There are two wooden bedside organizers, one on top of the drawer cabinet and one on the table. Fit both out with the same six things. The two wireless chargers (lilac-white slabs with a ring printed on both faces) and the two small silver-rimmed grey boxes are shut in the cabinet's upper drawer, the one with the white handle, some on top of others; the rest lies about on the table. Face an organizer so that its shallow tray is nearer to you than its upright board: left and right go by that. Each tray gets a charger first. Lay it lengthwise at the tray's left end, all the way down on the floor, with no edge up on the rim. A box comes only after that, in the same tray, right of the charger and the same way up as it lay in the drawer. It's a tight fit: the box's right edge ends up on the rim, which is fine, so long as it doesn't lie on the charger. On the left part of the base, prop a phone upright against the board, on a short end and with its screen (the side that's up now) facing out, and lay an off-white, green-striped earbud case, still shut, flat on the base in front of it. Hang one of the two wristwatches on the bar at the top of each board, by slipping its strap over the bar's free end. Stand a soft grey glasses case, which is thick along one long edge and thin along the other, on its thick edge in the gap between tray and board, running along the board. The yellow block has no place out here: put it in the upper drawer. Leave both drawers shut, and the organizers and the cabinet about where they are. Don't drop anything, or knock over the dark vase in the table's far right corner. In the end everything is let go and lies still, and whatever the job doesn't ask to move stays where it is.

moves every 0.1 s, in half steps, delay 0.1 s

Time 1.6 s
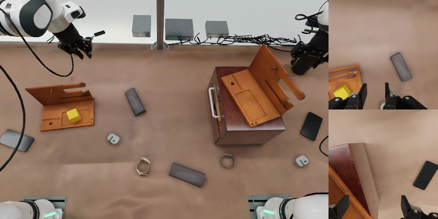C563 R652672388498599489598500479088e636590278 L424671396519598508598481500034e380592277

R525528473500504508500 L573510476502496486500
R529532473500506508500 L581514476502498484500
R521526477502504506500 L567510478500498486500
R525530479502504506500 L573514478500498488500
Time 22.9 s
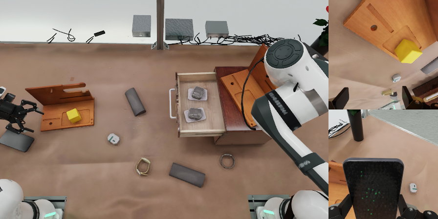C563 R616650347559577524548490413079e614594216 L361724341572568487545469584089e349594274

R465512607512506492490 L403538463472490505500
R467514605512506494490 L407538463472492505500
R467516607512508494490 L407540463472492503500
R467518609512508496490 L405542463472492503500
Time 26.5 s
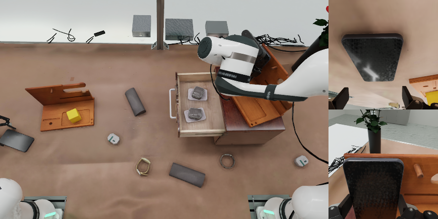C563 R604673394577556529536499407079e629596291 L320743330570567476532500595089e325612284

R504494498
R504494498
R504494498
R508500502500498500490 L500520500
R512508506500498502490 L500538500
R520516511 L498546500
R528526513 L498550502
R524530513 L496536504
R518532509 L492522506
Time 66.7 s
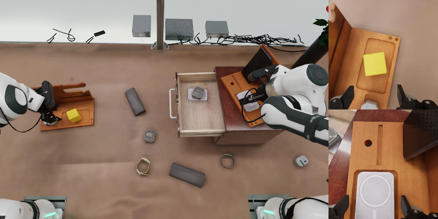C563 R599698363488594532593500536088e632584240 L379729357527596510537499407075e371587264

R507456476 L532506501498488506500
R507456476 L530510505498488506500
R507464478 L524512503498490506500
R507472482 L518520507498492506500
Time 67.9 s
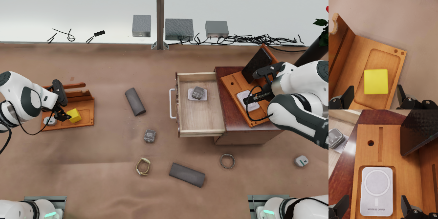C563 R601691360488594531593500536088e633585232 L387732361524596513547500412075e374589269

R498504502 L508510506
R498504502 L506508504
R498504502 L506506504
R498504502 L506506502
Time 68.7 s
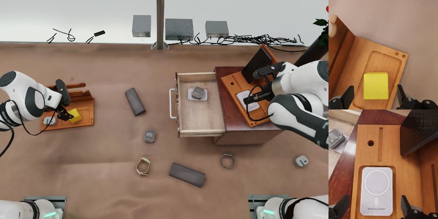C563 R601691360488594531593500536088e633585232 L389734362523597513548500412075e374589271

R498504502 L494500500
R498504502
R498504502
R498504502
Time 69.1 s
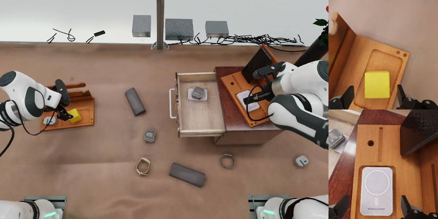C563 R601691360488594531593500536088e633585232 L388734363522597512548500412075e374589271

R498504502
hold
hold
hold
R498498502
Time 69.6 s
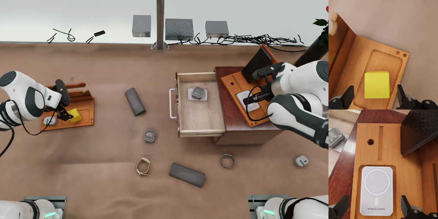C563 R601691360488595531593500536088e633585233 L388734363522597512548500412075e374589271

R498498504
R476498511500492500500
R453498519498484498500
R435498524496476496500
R427500530494474494500
R427502530494472494500
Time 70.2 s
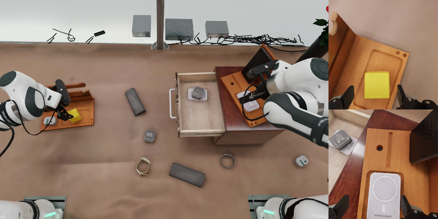C563 R593690362487595530590498544088e632585237 L388734363522597512548500412075e374589271

R427502530492472494500
R429504530492472494500
R431504530492472494500
R431506532492472494500
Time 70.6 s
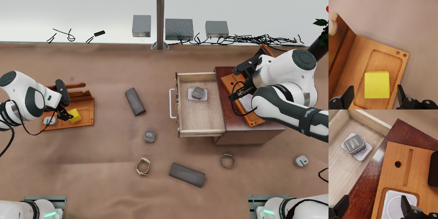C563 R583691366486595527584497555088e630584245 L388734363522597512548500412075e374589271

R431508532492472494500
R431512534492472494500
R431516534492472494500
R433522534492470494500
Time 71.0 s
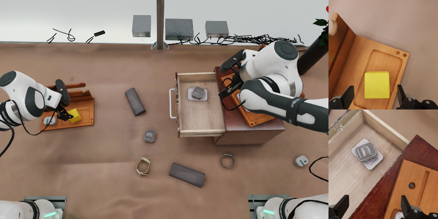C563 R572692370486596523575496566088e628584255 L388734363522597512548500412075e374589271

R437526534490470494500
R441534536490472494500
R443538536492472494500
R447546536492472494500
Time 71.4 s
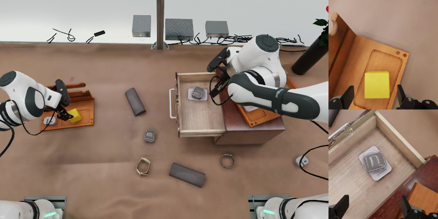C563 R563696375486597518565496576088e624587266 L388734363522597512548500412075e374589271

R449550534492472494500
R465536525494480496500
R471534523494480496500
R477530519494482496500
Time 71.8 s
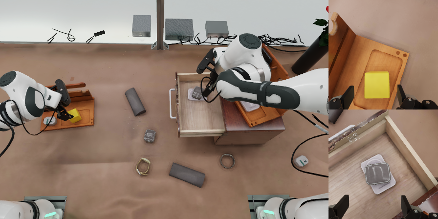C563 R555704380486598514555496584088e620591277 L388734363522597512548500412075e374589271

R480528515494482496500
R486518512496486496500
R488518510496488496500
R492514508496488498500
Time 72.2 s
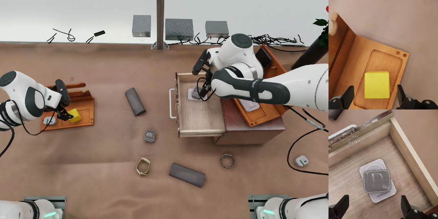C563 R553708382487598512549496587088e619593282 L388734363522597512548500412075e374589271

R492514506496490498500
R494512506496490498500
R494512504496490498500
R492512504496490498500
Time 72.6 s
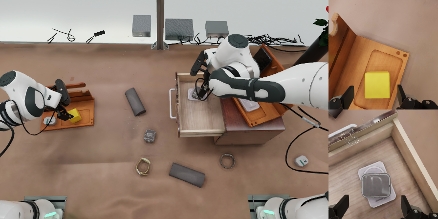C563 R551711384487599511545496589088e618595286 L388734363522597513548500412075e374589271

R492514504496490498500
R496508502496494498500
R498504502498496498500
hold
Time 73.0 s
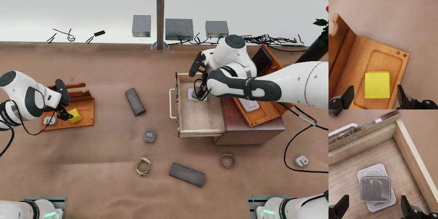C563 R550713385487599510543497590088e617596287 L388734363522597513548500412075e374589271

R500496498
R502494498
R502494498
R502494496
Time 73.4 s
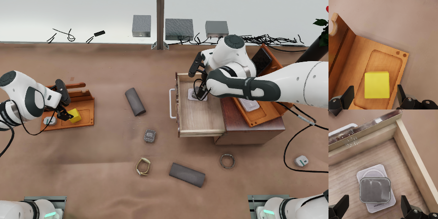C563 R550713385487599510542496591088e617596288 L388734363522597512548500412075e374589271

R502496496
R502498498
hold
hold
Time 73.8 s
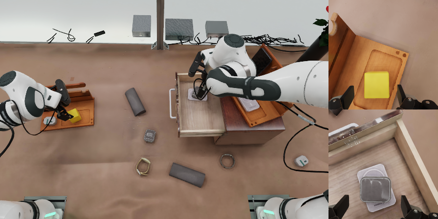C563 R550713385488599509542497591088e617597288 L388734362522597512548500412075e374589271

R496516500498498500500 L500520502
R490534502 L500542502
R488550504 L500560504
R486560508 L500576508
R486554512 L502582514
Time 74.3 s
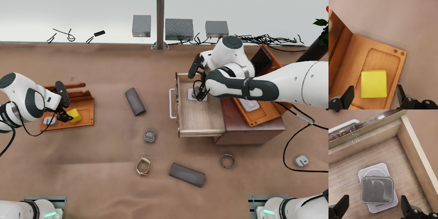C563 R550717383489599507540498591088e616598290 L388737361523597512547499412075e374590273

R486544514 L501582518
R488528514 L501568520
R490514514 L501556524
R492506512504504500460 L501540526
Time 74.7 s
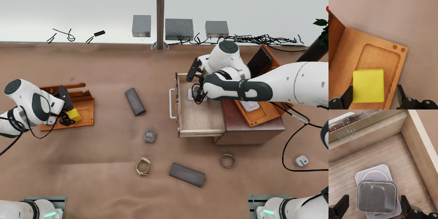C563 R549722384488599506540499592088e615600293 L388744359523597511547499412075e375592278

R492502512504504500460 L501530528
R492504510504504500460 L501526526
R494504508502504500460 L503524526
R496506508502504500460 L503524524
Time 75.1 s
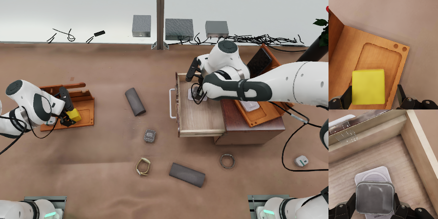C563 R549722384489599507540498592063e615600293 L387745360523597511547499412075e375593280

R498506508502504502460 L503524524
R498506506502502502460 L503524520
R500506502 L502524512
R502506500 L500518506
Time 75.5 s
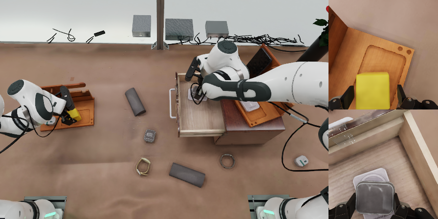C563 R548722385488599508541497591063e614600293 L388747362523597513548500412075e375594282

R502506498 L500508502
R502506498
R502506498 L500492498500500498460
R502506498 L500490496500500498460
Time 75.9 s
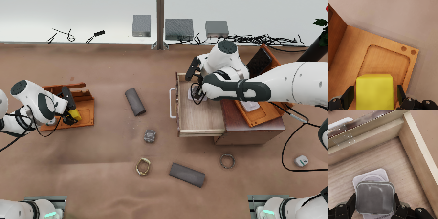C563 R548722386488599508541497591063e614600293 L388749363522597512548500412074e375596285

R502506496 L500492496500500498460
R502506496 L500492494500500500460
R502506496 L500492494500500500460
R502506496 L500492494500500500460
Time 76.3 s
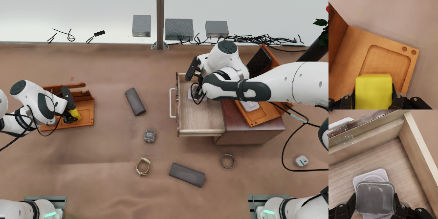C563 R548722386488599508541497591063e614600293 L388749363523597513548500412052e374596285

R502506496 L500492494500500500460
R502506496 L500492494
R500506496 L500492494
R500506496 L500494494
R502506496 L500494492
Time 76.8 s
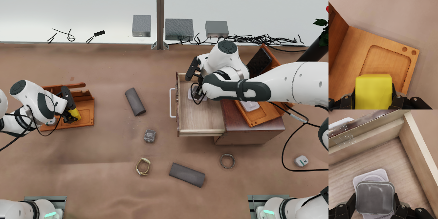C563 R548722386488599508541497591063e614600293 L388749364523597513548500412052e374596285

R502494496 L500496492
R504482494 L500498494
R510454488498502500490 L502490496
R517424483498504500490 L502484500
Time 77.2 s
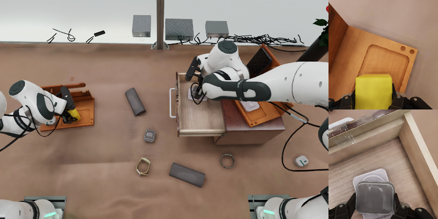C563 R548722386488599508541497591063e615600293 L388748363523597513548500412052e374595284

R521414481 L502482502
R539380463498516500490 L510450500498502500490
R556358444496528500490 L520420499
R550380444496524500490 L516430498
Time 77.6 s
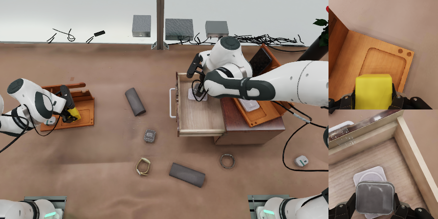C563 R550715386489599509545496589063e616598290 L389744363524596512547499412052e374593280

R564378426496526500490 L542414497502506502490
R573378414494530502490 L564408494502510502490
R585378407494534502490 L590400493500514502490
R568402420496526502490 L570424496500510502490
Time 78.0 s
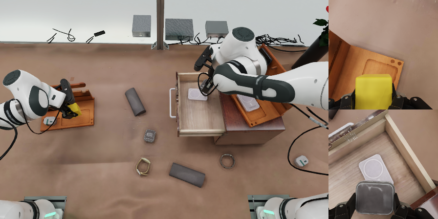C563 R557701381491599510556497583063e620591279 L396731362525596511543499410052e375589270

R571402416496526502490 L576422500502512502490
R560422422496522502490 L572434504502512502490
R556432426496520502490 L576438506500512502490
R552440432496518502490 L580438510500510500490
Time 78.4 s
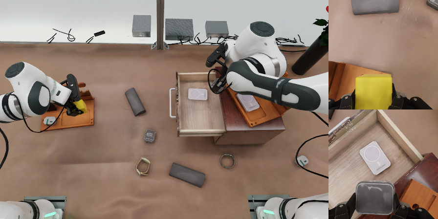C563 R566690374492599510566497575063e624587267 L407719360526596510537500407052e376586260

R538452441496514502490 L562452516500508502490
R536454443496512504490 L562456516500508502490
R536456443496512504490 L566456516500508502490
R540454441496514504490 L578450516500508502490
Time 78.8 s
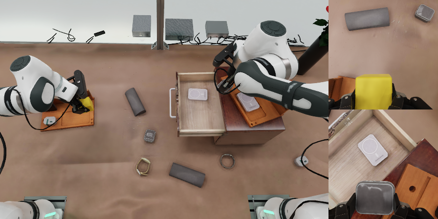C563 R571686370493599510571497571063e626585260 L417712360528596509532499405052e377586256

R534458447498512502490 L566460516502506502490
R534458445498512502490 L570458516502506502490
R536458441498512504490 L572460514502508502490
R542458437498514504490 L582456515500510502490
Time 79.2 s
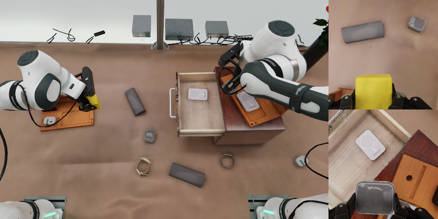C563 R575684368494599510574497567063e628584256 L427706359528596508527500404052e378586255

R536462443498510504490 L568464516500508502490
R538464441498510504490 L572464516500506502490
R538466441498512504490 L576466516500508502490
R542468437498514502490 L588466517500508502490
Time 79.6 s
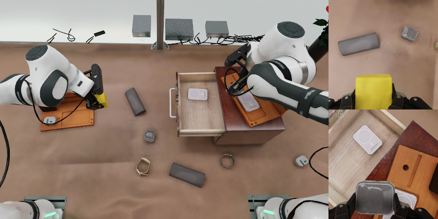C563 R580682364494599511577498563063e630584251 L437700358529595506522500402052e379586254

R536470443498512502490 L573474518500506502490
R536472441498512504490 L579478520500506500490
R538474441498512504490 L583482523500508500490
R544476439498514504490 L595482523500510500490
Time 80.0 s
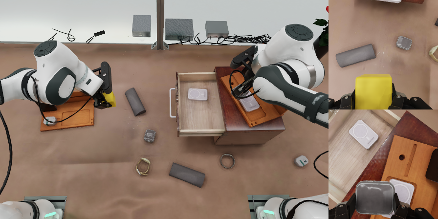C563 R585681361495599510581498559063e631584246 L447694357530595506517501401052e380586254

R536476445498510504490 L581492527498506502490
R536480443498512504490 L589496529498506502490
R536484443498512504490 L593500531498508502490
R540488439498514504490 L605500529498510500490
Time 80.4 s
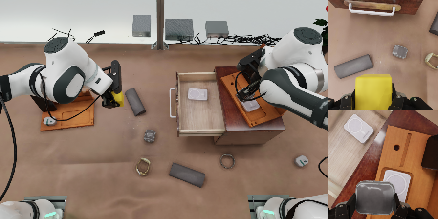C563 R590681358496599510584498555063e632584242 L458690355531595505512502401052e381586255

R532486445498510504490 L589504531498506500490
R532488445500512504490 L593506529498506500490
R532490447500512504490 L597508529498506502490
R536494445500514504490 L609506527498508502490
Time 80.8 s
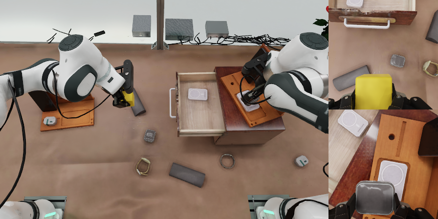C563 R595683354497600509586498551063e633584238 L469688355531595504507502400052e384587259

R529492453500512504490 L593508527498506500490
R529494453502512504490 L597514527498506500490
R529498455502512504490 L599518527498508500490
R533502455502514506490 L611520525498508500490
